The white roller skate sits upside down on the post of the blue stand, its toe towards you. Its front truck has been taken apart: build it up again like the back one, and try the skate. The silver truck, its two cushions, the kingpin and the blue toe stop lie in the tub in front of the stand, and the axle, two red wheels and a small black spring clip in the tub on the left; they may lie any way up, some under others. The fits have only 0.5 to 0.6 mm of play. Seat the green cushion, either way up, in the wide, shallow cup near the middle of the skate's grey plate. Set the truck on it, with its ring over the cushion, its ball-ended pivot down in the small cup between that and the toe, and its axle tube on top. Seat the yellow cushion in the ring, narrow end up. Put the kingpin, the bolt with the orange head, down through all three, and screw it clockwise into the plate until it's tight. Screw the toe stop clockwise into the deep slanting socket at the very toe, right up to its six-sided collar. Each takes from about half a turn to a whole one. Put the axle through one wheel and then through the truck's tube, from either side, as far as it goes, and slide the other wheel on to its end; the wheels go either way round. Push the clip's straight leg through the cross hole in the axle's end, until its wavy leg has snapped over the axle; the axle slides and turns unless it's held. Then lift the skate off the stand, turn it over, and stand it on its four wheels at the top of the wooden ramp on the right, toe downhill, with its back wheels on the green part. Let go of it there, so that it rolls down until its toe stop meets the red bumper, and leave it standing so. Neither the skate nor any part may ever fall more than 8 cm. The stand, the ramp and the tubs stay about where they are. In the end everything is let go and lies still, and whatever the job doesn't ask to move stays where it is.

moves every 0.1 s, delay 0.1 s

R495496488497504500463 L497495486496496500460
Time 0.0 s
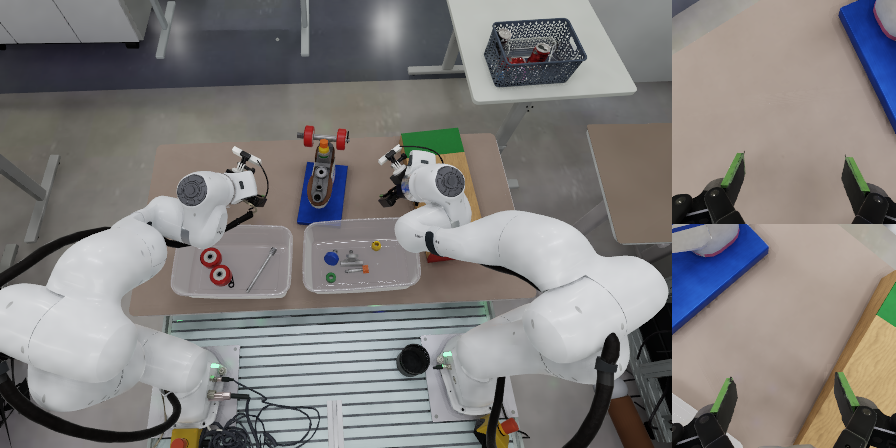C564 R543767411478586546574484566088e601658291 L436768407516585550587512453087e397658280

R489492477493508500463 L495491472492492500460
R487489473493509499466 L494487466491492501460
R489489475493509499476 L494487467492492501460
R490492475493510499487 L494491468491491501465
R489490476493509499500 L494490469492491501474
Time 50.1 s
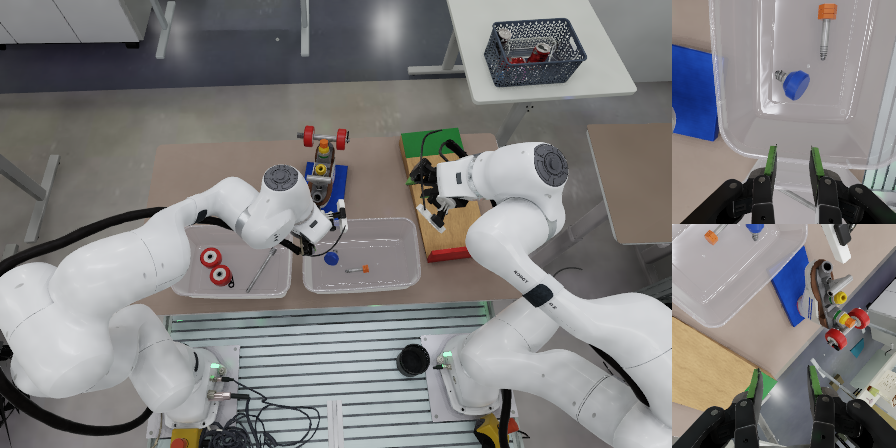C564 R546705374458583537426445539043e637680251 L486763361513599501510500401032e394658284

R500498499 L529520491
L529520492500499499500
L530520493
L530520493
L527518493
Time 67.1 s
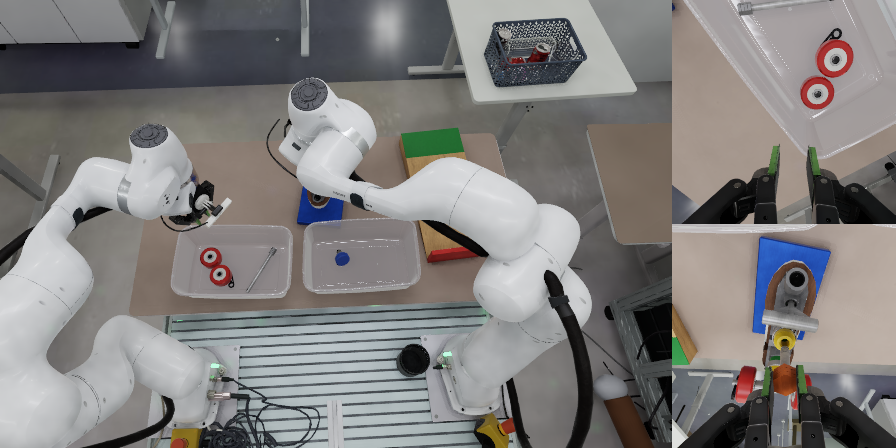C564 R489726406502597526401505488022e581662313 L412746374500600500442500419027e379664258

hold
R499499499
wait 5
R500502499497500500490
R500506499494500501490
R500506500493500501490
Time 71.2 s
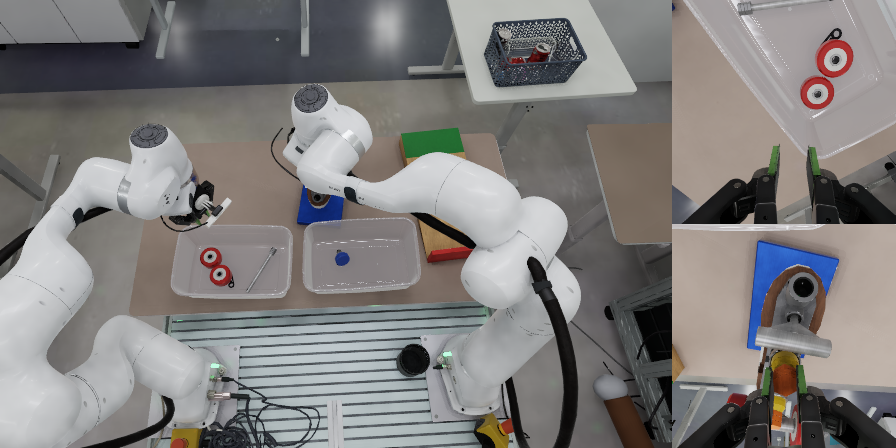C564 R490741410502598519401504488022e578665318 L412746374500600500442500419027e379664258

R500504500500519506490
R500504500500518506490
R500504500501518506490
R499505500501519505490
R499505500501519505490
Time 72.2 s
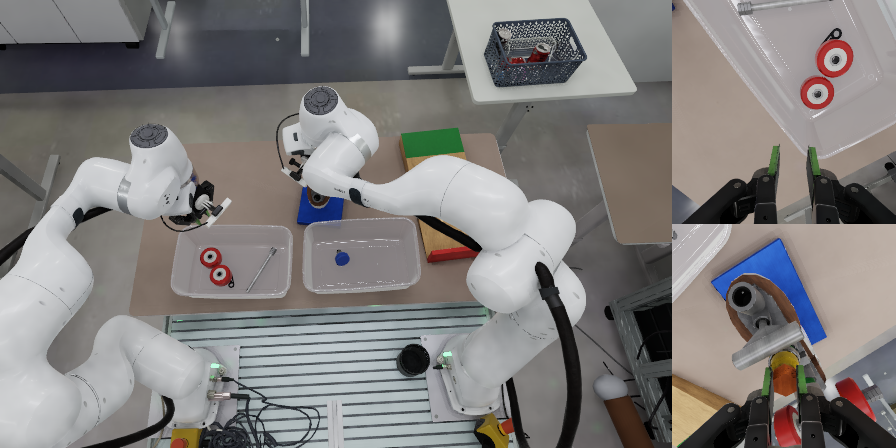C564 R489741411496598520415486551022e580663316 L412746374500600500442500419027e379664258

R499504500501519505490
R499504500501518505490
R499505500501518506490
R499505500501519506490
R499504500501519506490
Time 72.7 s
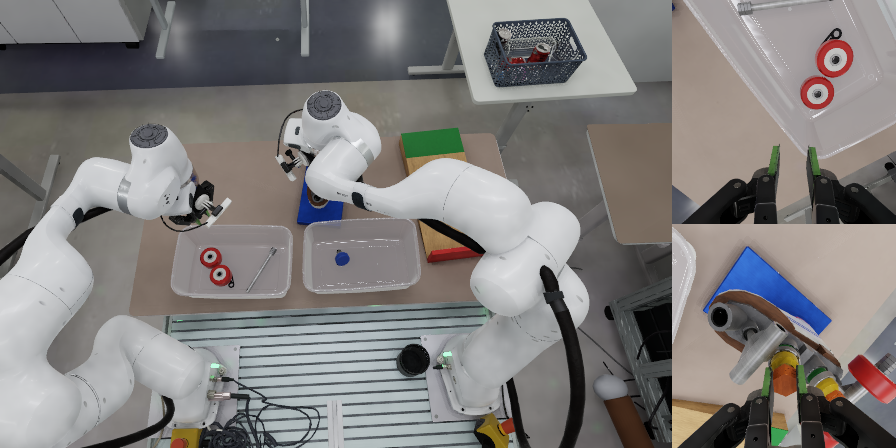C564 R489741411494597524443477579022e581663315 L412746374500600500442500419027e379664258

R499504500501519505490
R499504500501519505490
R499504500501518505490
R499504500501518505490
R499503500501519505490
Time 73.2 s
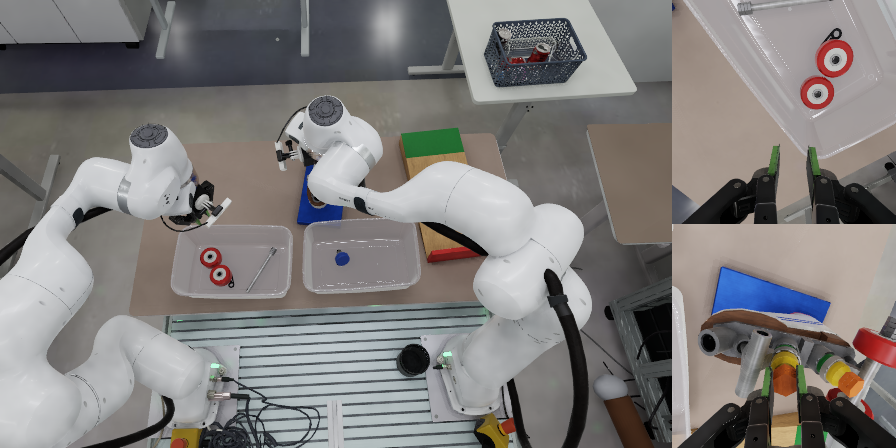C564 R489741411493596527476472593022e582662314 L412746374500600500442500419027e379664258

R499503500501519505490
R499503500501518506490
R499504500501518506490
R499504501501519506490
R499504501501519505490
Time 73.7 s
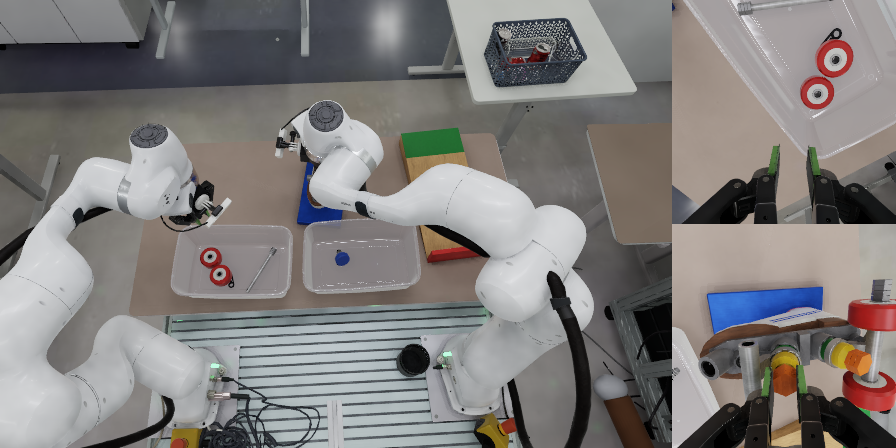C564 R489741411493595530513471595022e583662313 L412746374500600500442500419027e379664258

R499503501501519505490
R499503501501519505490
R499503501501518505490
R499504501501518505490
R499504501501519505490
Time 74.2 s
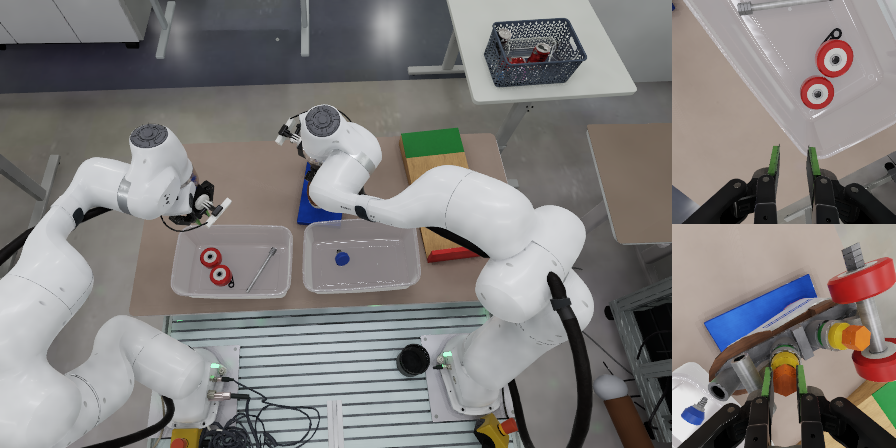C564 R489741411495594533547473584022e582662312 L412746374500600500442500419027e379664258

R499504501501519505490
R499504501501519505490
R499504501501519505490
R499504501501519505490
R499504501501519505490
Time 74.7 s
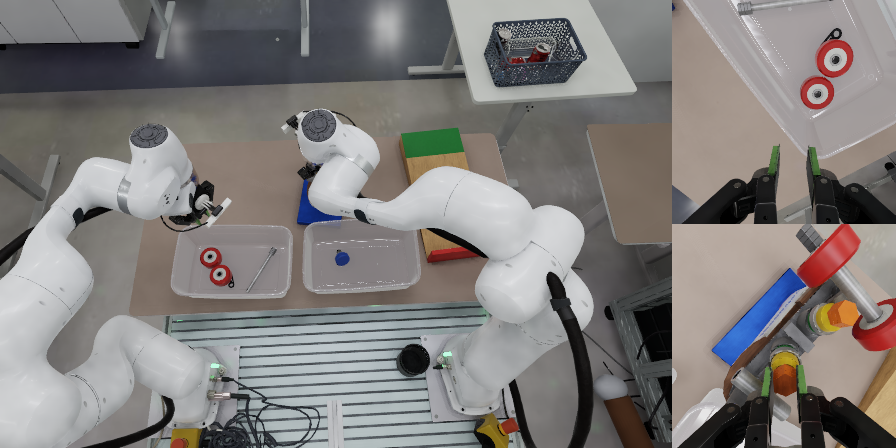C564 R489741411497594535574478564022e582662312 L412746374500600500442500419027e379664258

R499504501501518505490
R499504502501518505490
R499504502500519505490
R499504502500519505490
R499504501501519505490
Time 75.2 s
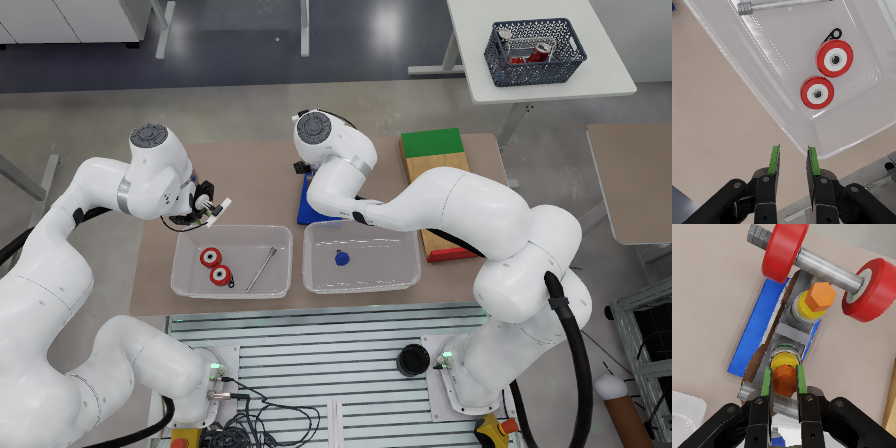C564 R490741411500593536593486534022e581662313 L412746374500600500442500419027e379664258

R499503501501519505490
R499503501501519505490
R499503501500519505490
R499504501501519505490
R499504502501519505490
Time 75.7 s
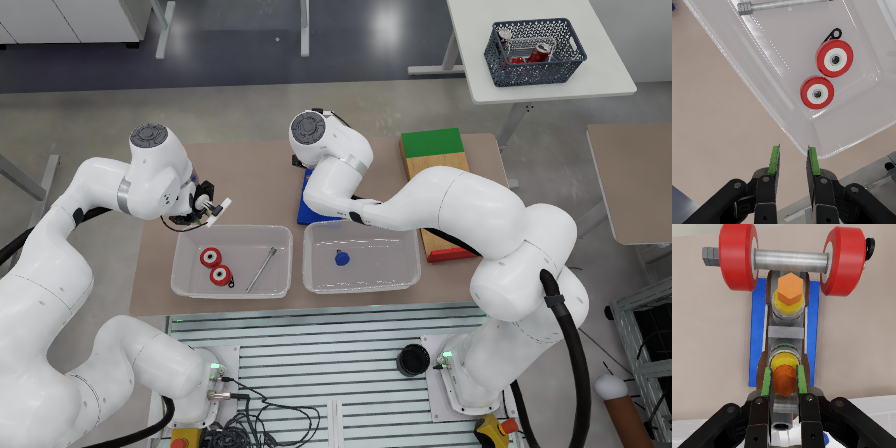C564 R490741411504593536600497496022e580663313 L412746374500600500442500419027e379664258

R499504502501519505490
R499504502500518505490
R499503501500518505490
R499503501500519505490
R499503501501519505490
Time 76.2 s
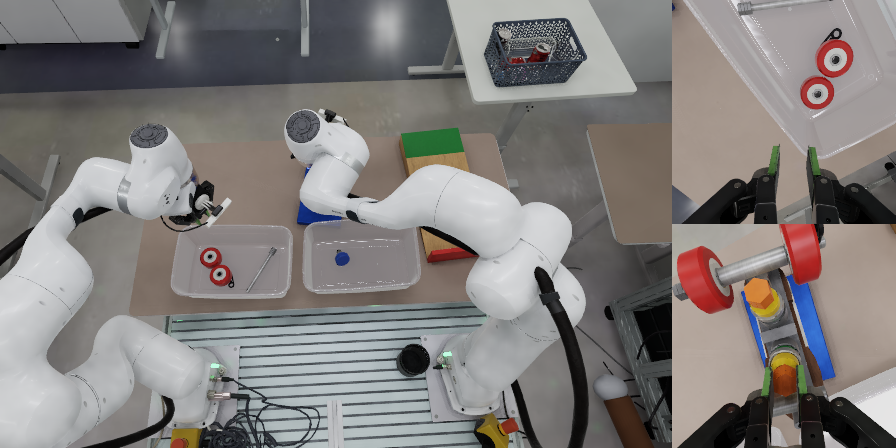C564 R490741411507593535594506465022e579663314 L412746374500600500442500419027e379664258

R499504501501519505490
R500504501501519505490
R499504502500519505490
R499504502500519505490
R499504501500519505490
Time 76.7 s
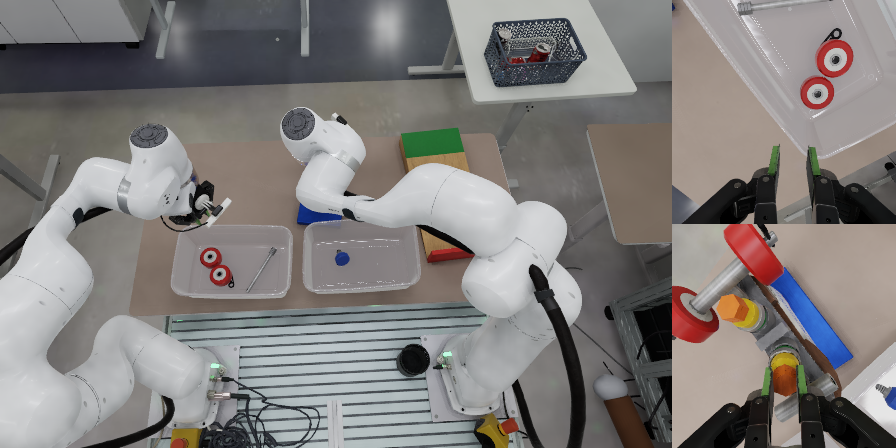C564 R490741411510594533572516433022e577664315 L412746374500600500442500419027e379664258

R500504501501519505490
R500504501500519505490
R500504501500519505490
R499504501500519505490
R499504501501518505490
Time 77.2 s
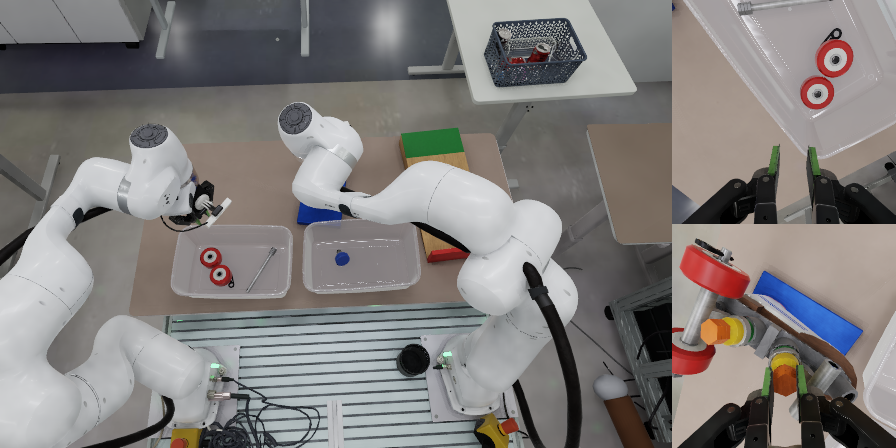C564 R490741411512595530542523412022e576665316 L412746374500600500442500419027e379664258

R500504501500518505490
R500504501500519505490
R499504501500519505490
R499504501500519505490
R500504501500519505490
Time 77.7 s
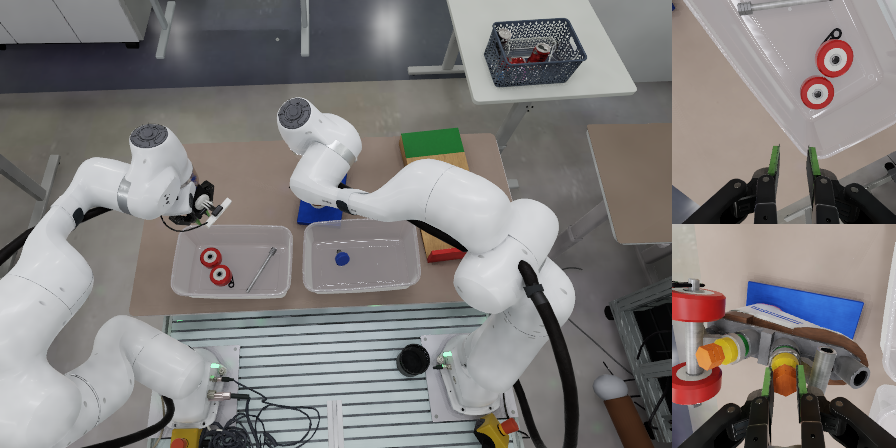C564 R490741411512596527507526404022e574665317 L412746374500600500442500419027e379664258

R500504501500519505490
R500504501500511503490
R500504501500503501490
R500504501
R500504501
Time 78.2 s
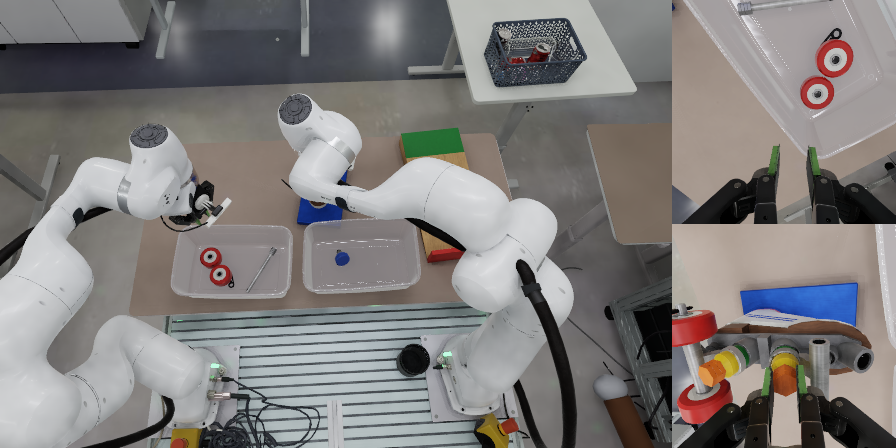C564 R490742411511596525487526404022e574666318 L412746374500600500442500419027e379664258

R500500500
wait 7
R500500500500500500514
R500499500500500500512
R500499500500500500512
hold
R499500499502498505500
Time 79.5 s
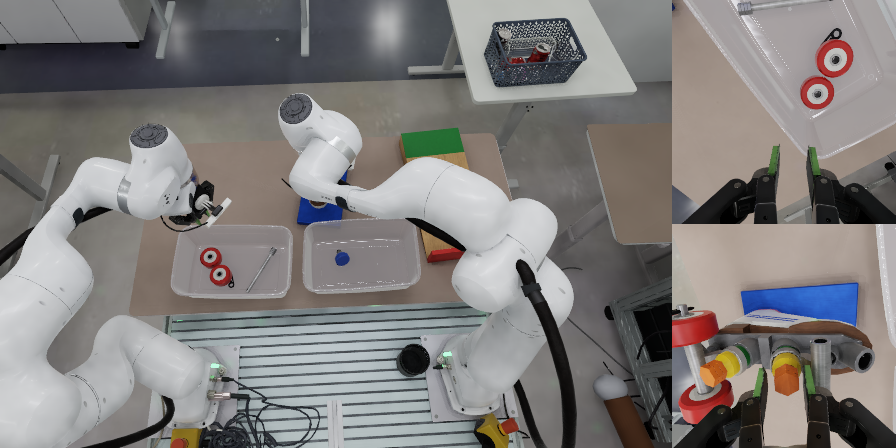C564 R490741411511596525486526404034e574666317 L412746374500600500442500419027e379664258

R499500499504497509500
R501500499501477501500
R502501499499458490500
R499501500497451486500
R500501500497451486500
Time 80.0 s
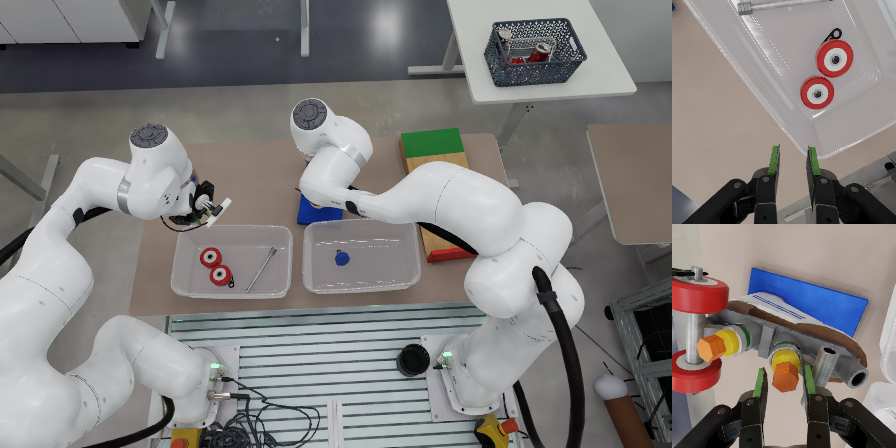C564 R490741411503596528528527408034e578663315 L412746374500600500442500419027e379664258

R501501500497451486500
R500500501498452486500
R500500501498452487500
R500500501498452486500
R500499501498452486500
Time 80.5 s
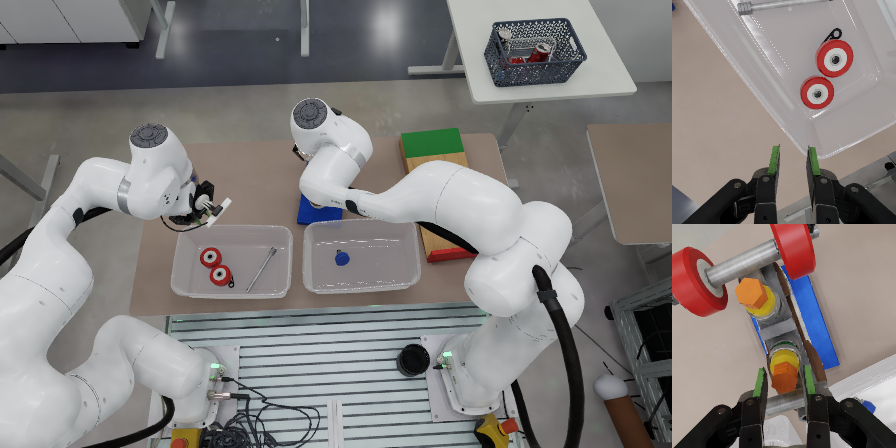C564 R490741411503596528594507468034e579664315 L412746374500600500442500419027e379664258

R500499501498452486500
R500499502498452487500
R500500502498451486500
R500500501498451486500
R500499501498452486500
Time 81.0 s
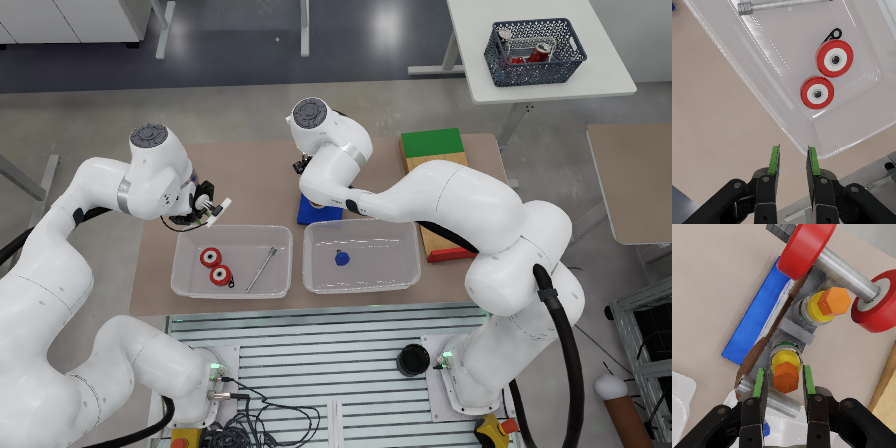C564 R489741411503596528587484547034e579664316 L412746374500600500442500419027e379664258

R501499501498452486500
R501500500498452486500
R501501500498452486500
R501501500498452486500
R501501501498452486500
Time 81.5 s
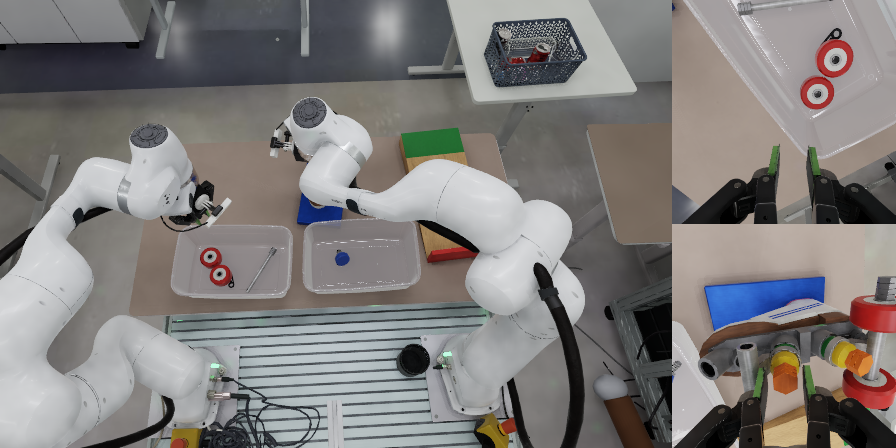C564 R489741411502596528500472596034e579664316 L412746374500600500442500419027e379664258

R501501500498452486500
R501501500498452486500
R500500500498452486500
R501500501499473492500
R501499502500494498500
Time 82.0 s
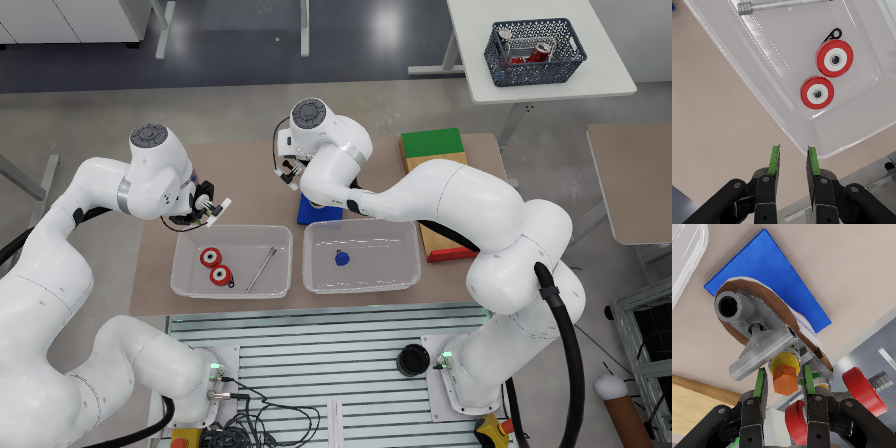C564 R489742411502596527423484562034e579664316 L412746374500600500442500419027e379664258

R500499501500500500466
R499499500500500500466
R500499501500500500470
R500499501500500500478
R500499501500500500478
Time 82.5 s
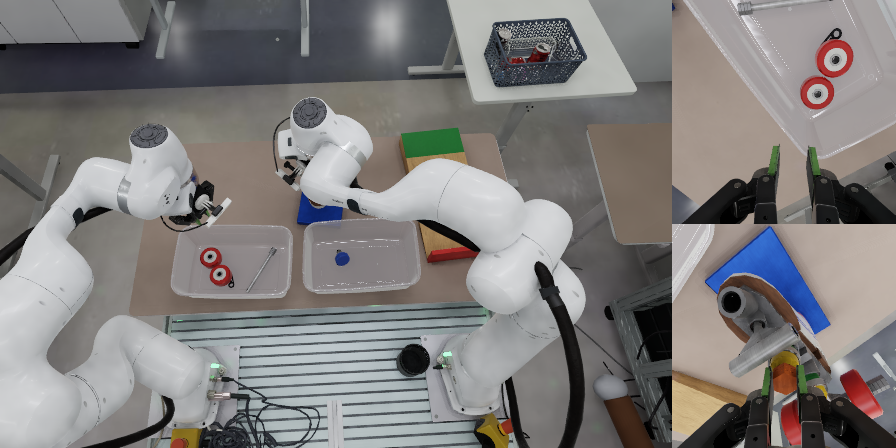C564 R489742411502596527421485560022e579664316 L412746374500600500442500419027e379664258

R500499501500500500478
hold
R500499500501514504490
R500501501502529508490
R500503501502534510490
R500504501502534510490
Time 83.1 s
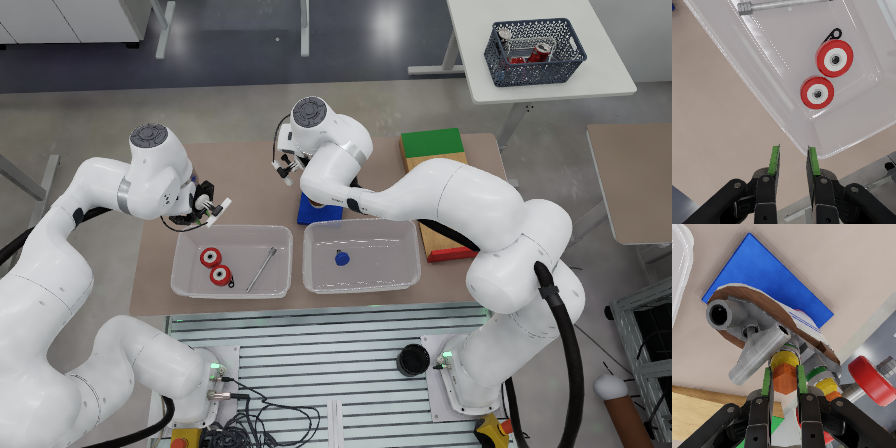C564 R489741411502596527442479579022e579664317 L412746374500600500442500419027e379664258

R500505502502534510490
R500506502502534509490
R500506502501534509490
R500505502501534510490
R500505501501534510490
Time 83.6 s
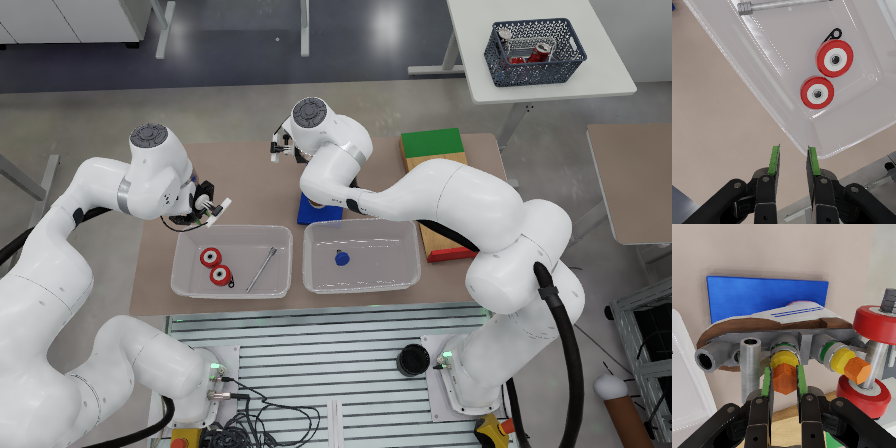C564 R489742411502596528498473596022e579664316 L412746374500600500442500419027e379664258

R500500500500500500490
R500500500500500500490
R500500500500507502490
R500500500500506501490
hold
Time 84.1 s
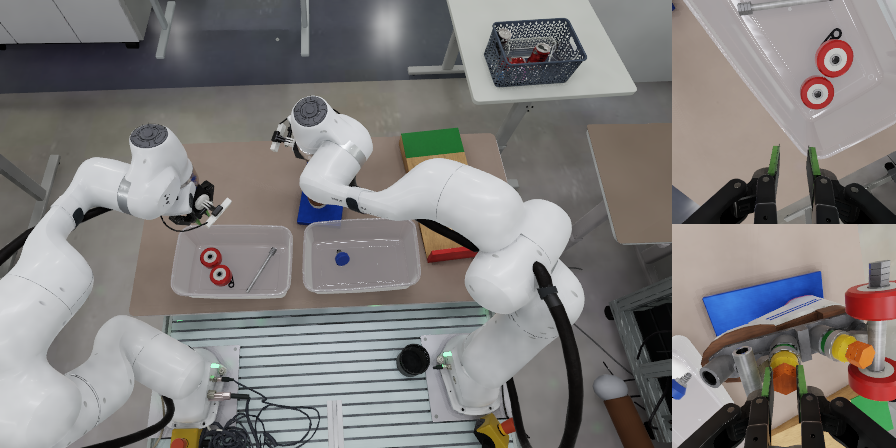C564 R489742412502596527523473593022e579664316 L412746374500600500442500419027e379664258

R500500500501515504490
R500502500501529508490
R500500500500500500490
R500500500500500500490
R500500500500507502490
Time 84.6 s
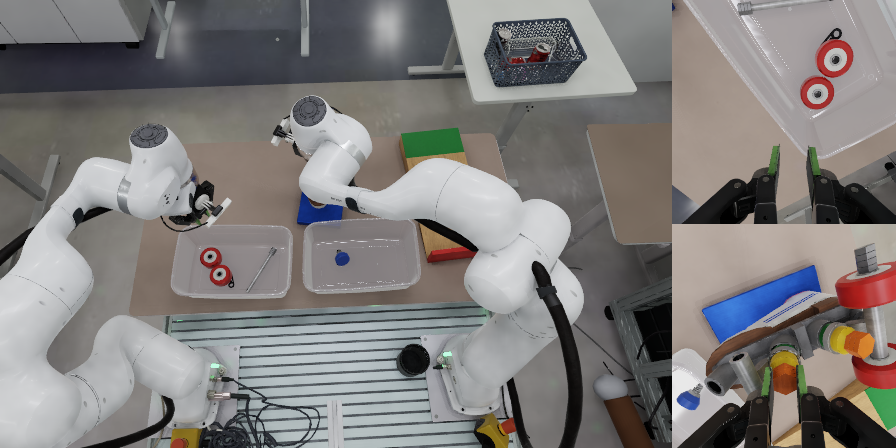C564 R489742412503596527538474589022e579664317 L412746374500600500442500419027e379664258

R500500500501506501490
hold
hold
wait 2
R500500500500500500514 L500485500
R500500500500500500514 L501470500
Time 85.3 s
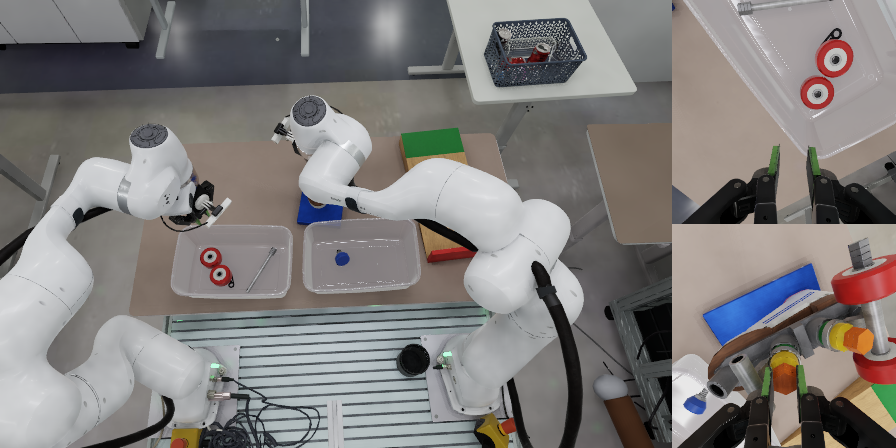C564 R489742412503596527544475586022e579664317 L412745374500600500442500419027e379664258

R500500500500500500514 L500475499
R500501500500500500506 L500492499
R499487495 L501506500
R499472491 L501502501
R499471490
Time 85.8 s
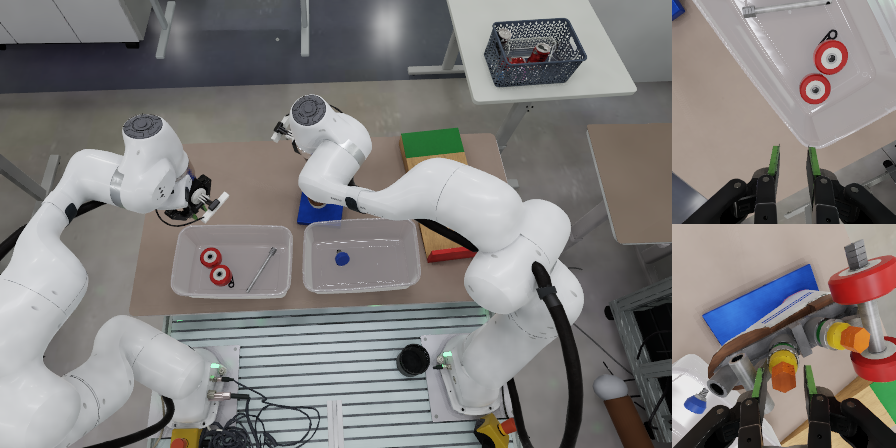C564 R489741412503596527544474586036e579664316 L412738374500600500442500419027e379664258

R500487495498478494528
R499503501497457488528
R500503503498451487525
R500498501498452487515
R500499500498451487506
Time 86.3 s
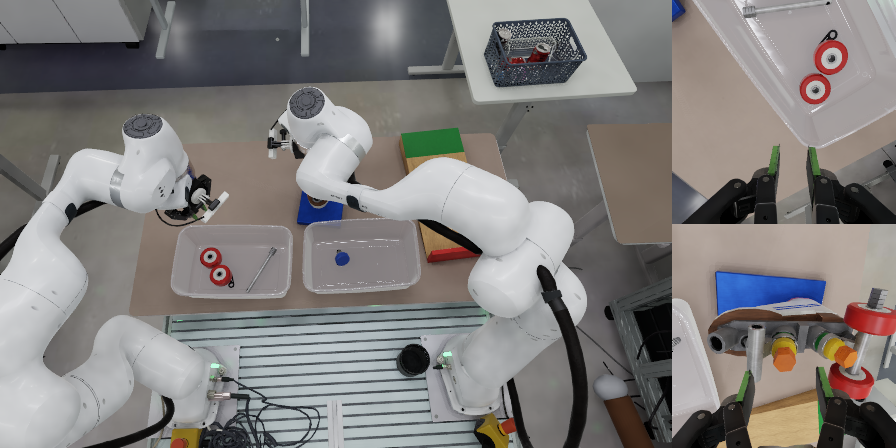C564 R489733409503596527484474595061e580663315 L412738374500600500442500419027e379664258

R501500500498452487500
R501500502498452487500
R501500501498451487500
R501500500498451487500
R501500501498452487500
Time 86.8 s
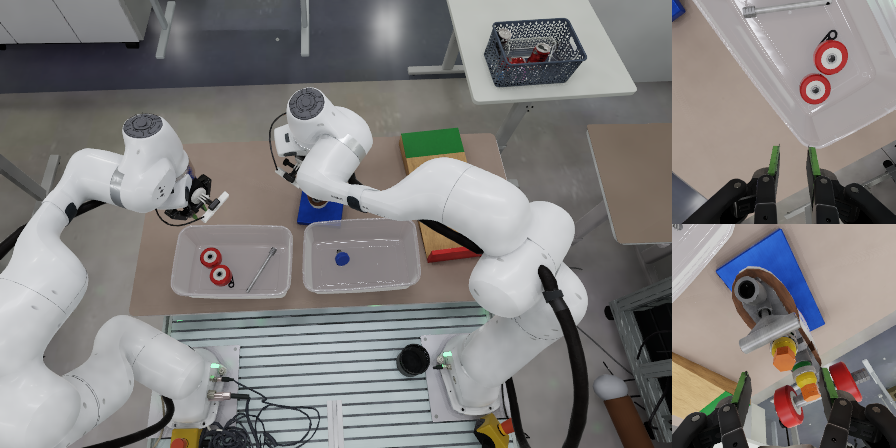C564 R489733409503596527410491543064e580663315 L412738374500600500442500419027e379664258

R508503487495470490500
R515506474492488493500
R516506470491495494500
R513509472492494495500
R513515472490493494500
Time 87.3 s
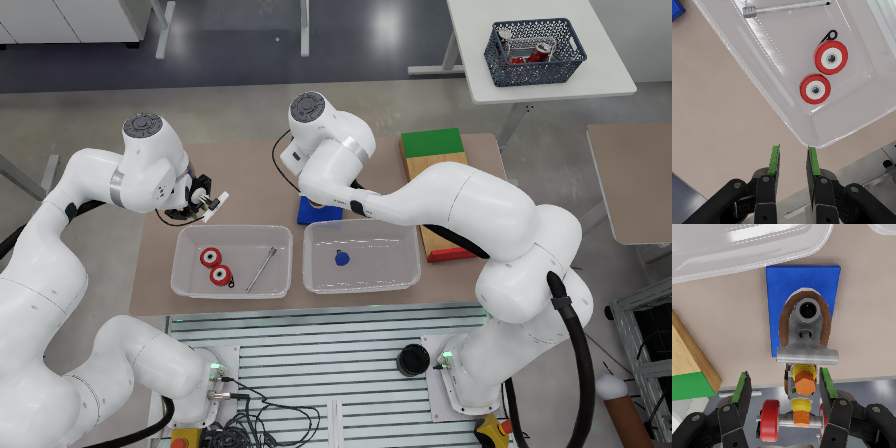C564 R495736400509598518400508505064e582662312 L412738374500600500442500419027e379664258

R510514475492495496500
R507516478492495496500
R505522478491494495500
R504525479491495495500
R501524482491495497500
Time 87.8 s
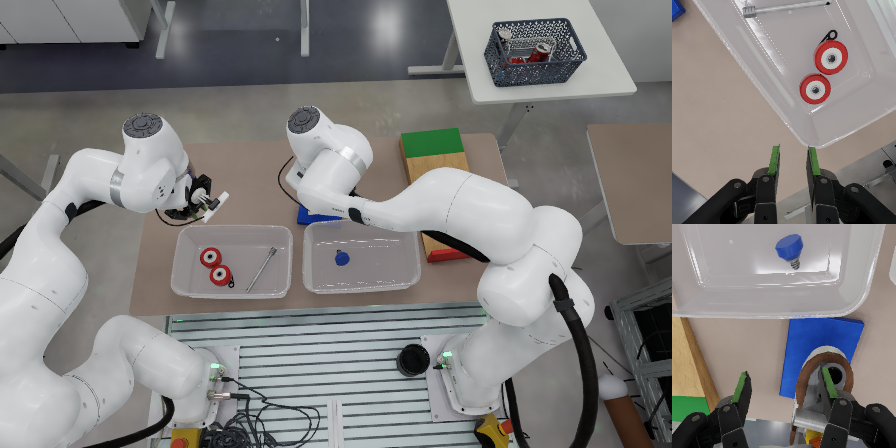C564 R500744388517598506402518494064e582662312 L412738374500600500442500419027e379664258

R503525480490494497500
R502526480491494496500
R500527481491494496500
R501526479490494496500
R502525481490495497500
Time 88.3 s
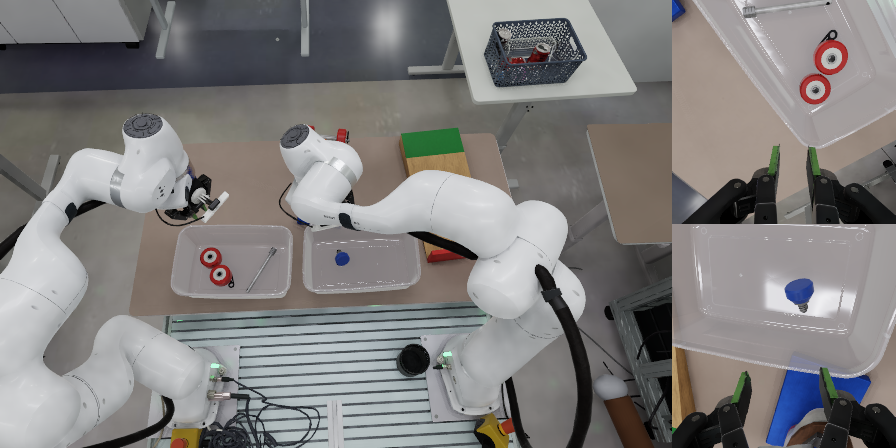C564 R501759377527596491405524479064e578664315 L412738374500600500442500419027e379664258

R501526482490495498500
R501525481490495498500
R501524481491495497500
R500515489494497499500
R499510491495498500500
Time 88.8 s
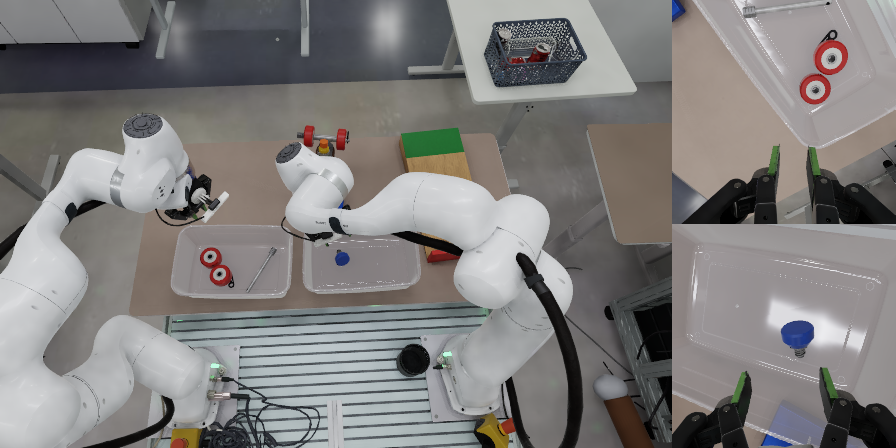C564 R503772368534592479409526467064e573667320 L412738374500600500442500419027e379664258

R500510492495498500500
R501513490495498499500
R500511492496498499500
R500507494497498500500
R499506495497499500500
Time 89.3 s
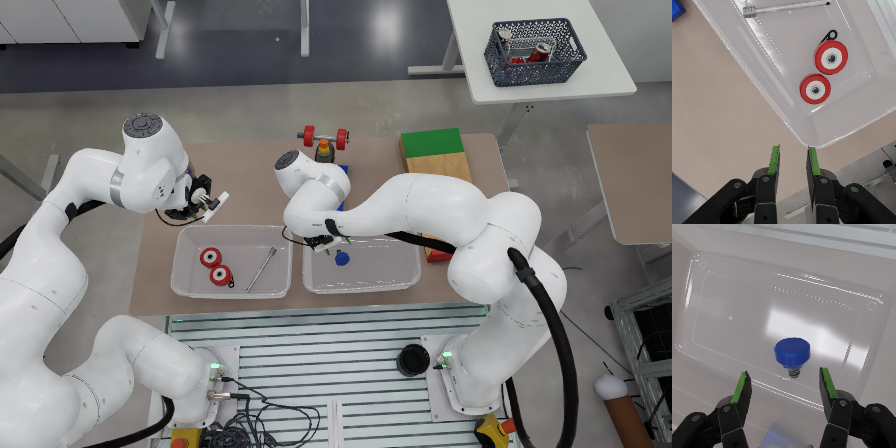C564 R504777364536589473411525462064e571668322 L412738374500600500442500419027e379664258

R499507495497499500500
R499506496497499500500
R499505496497499500500
R499504496
R499502498
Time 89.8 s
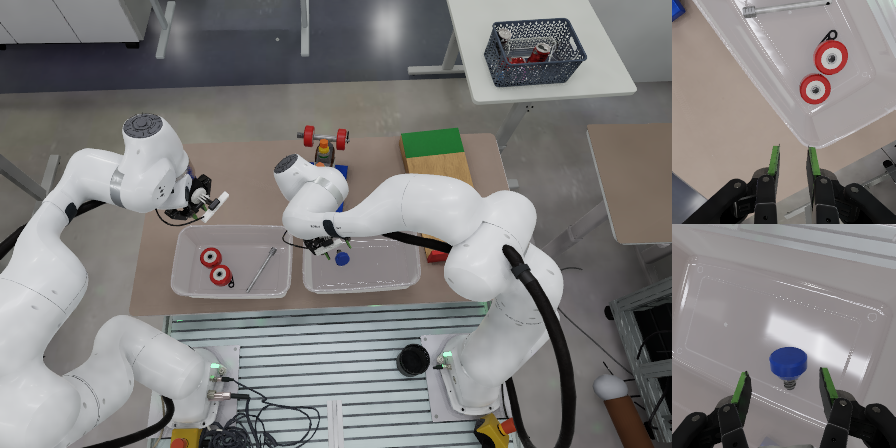C564 R504780362538588470412524459064e570670324 L412738374500600500442500419027e379664258

hold
hold
hold
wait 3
R502507496
R504513494499501499500
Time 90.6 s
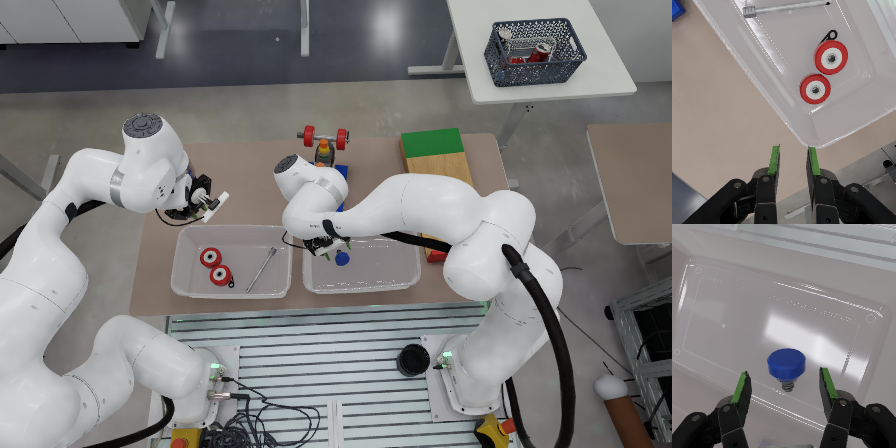C564 R504780361538588470412524459064e570670324 L412738374500600500442500419027e379664258

R504515493
R501508497
R501505498
R503506497
R503508497
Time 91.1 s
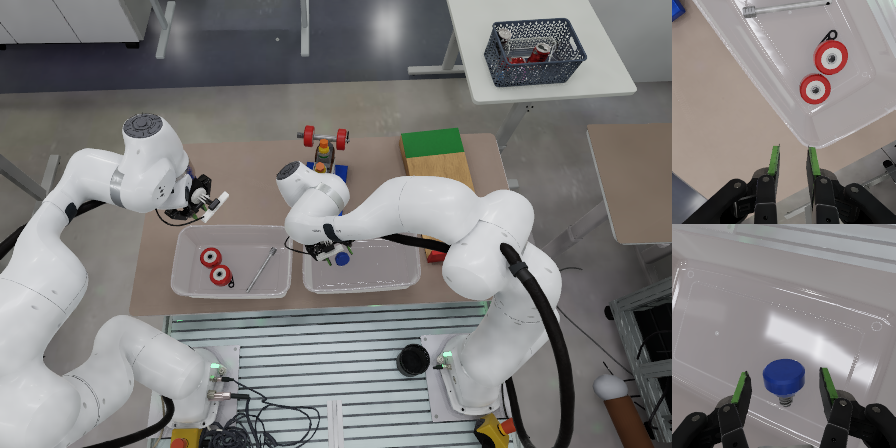C564 R505785359538587469412524460064e570670324 L412738374500600500442500419027e379664258

R503507497
R503506498
R503507498
R502505499
R501502499
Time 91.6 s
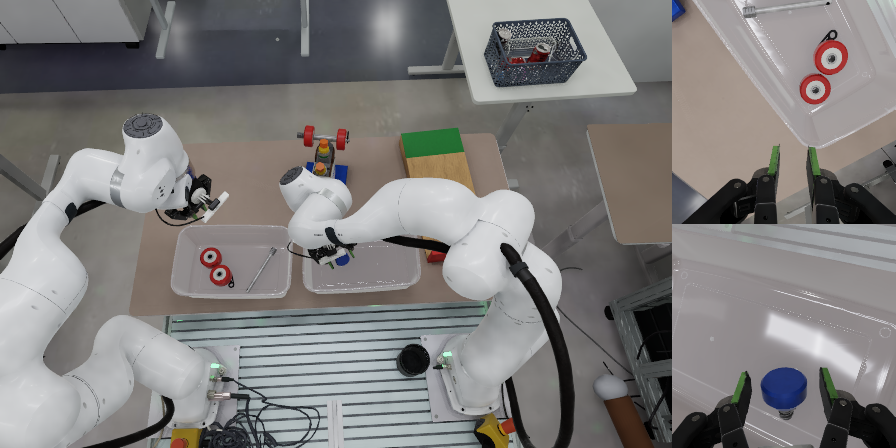C564 R507788358538587469412524460064e570670324 L412738374500600500442500419027e379664258

hold
R500500500500500500460
R500500500500500500460
R500500500500500500460
R500500500500500500460
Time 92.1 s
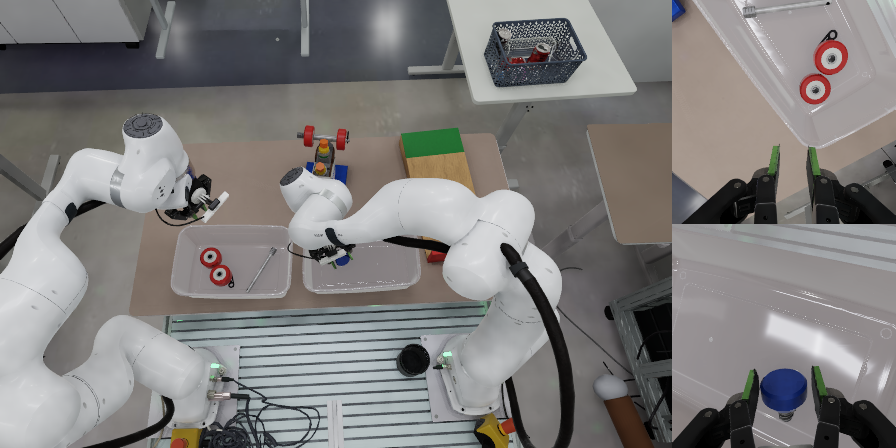C564 R507789358538587469412524460047e570670324 L412738374500600500442500419027e379664258

R500500500500500500460
R500500500500500500460
R499485501499502501460 L505496503499494498534
R498470502499504502490 L511492505498488496534
R499465502499504502490 L513491506497489496531
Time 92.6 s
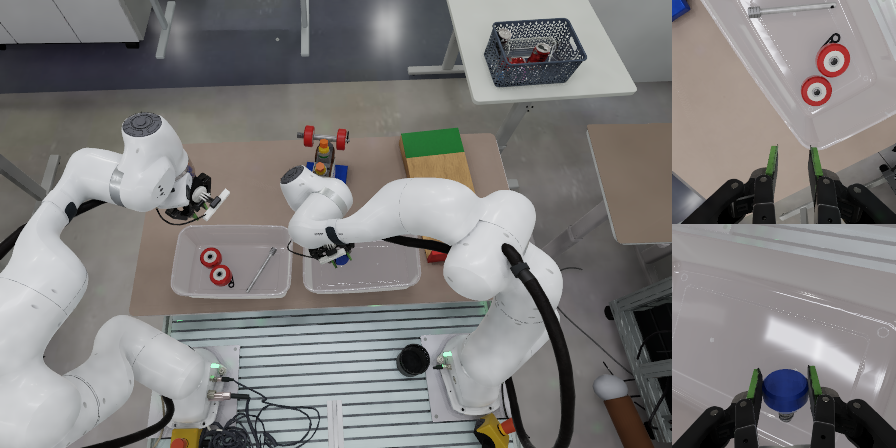C564 R506786358536587468411523461043e571669324 L413737374502600500447501415035e379664259

R497469502497509504490 L514491506497487496522
R494473504495515507490 L517489506497484494513
R494468509495517509490 L519487507497483494505
R495466507496516508490 L518487507497483494500
R492468503496516508490 L518488508497482494500
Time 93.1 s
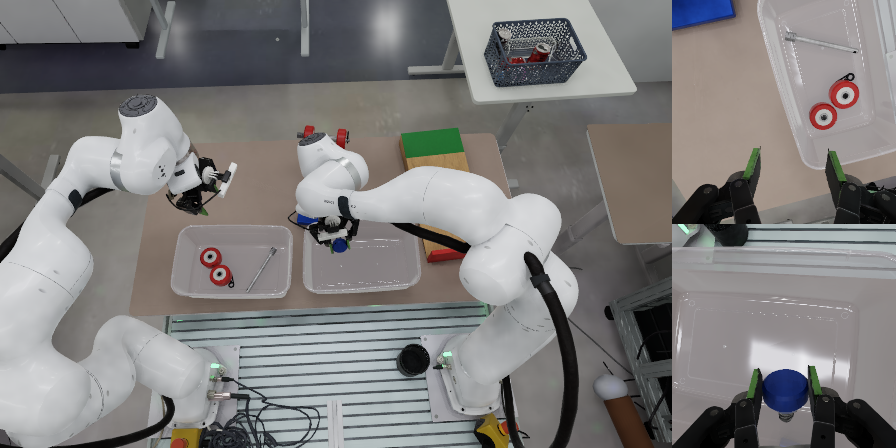C564 R504768361518588456402511482043e578665320 L421732378512599497472500404061e382662264

R492469506495516509490 L518488507497482494500
R494468507495516509490 L518488507497483494500
R493468506495517508490 L519487507497483494500
R492468505495517508490 L518487508497483494500
R493469506495516508490 L518488508497483494500
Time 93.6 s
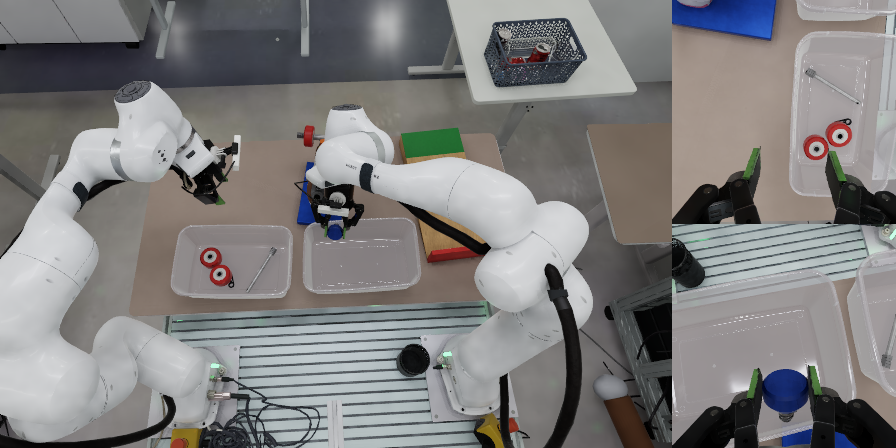C564 R499752364490585447401496512043e584662315 L430726382524597497505496400061e385660267

R494469506496516508490 L519488508497482494500
R493469506496517508490 L518488508497482494500
R493468506496517509490 L519488507497483494500
R493469506496516509490 L519489506497483494500
R493469507496516509490 L519490506497482494500
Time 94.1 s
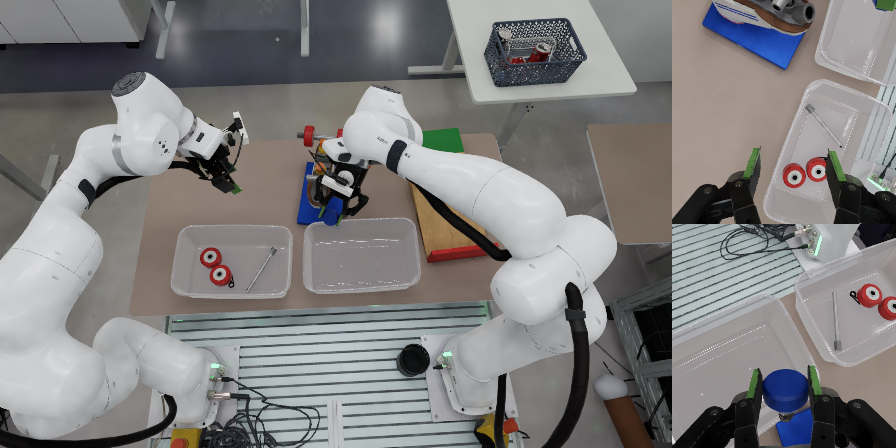C564 R496735368462576448411484542043e591659308 L439719386535594501536488407061e387660268

R493469506496517509490 L518490505497482494500
R493469506495517509490 L518490503497482494500
R493469506495517508490 L518490500497483494500
R492469507496516508490 L518492497498483495500
R493468507496517508490 L518494497498482494500
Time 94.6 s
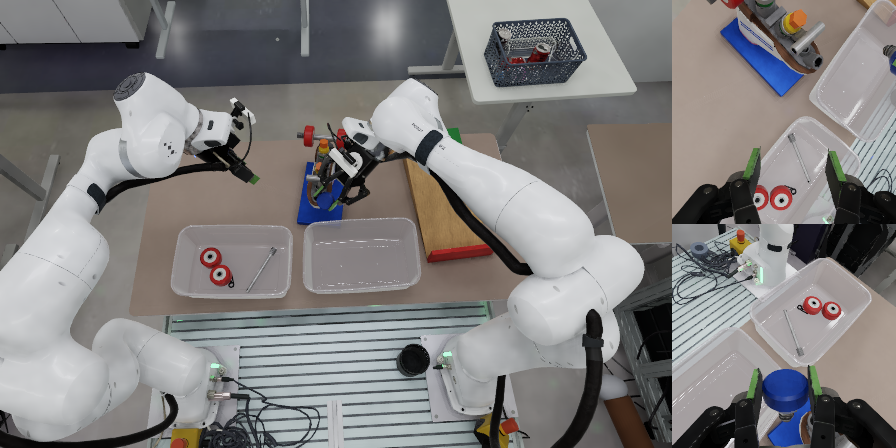C564 R492721372438566457429478567043e596658300 L448714388542590507559479422061e388660267

R496482503498510505490 L519495495498482494500
R499495500500502502490 L518495493497482494500
R499503500 L518495492497482495500
L518496491498482494500
L519498490498482494500
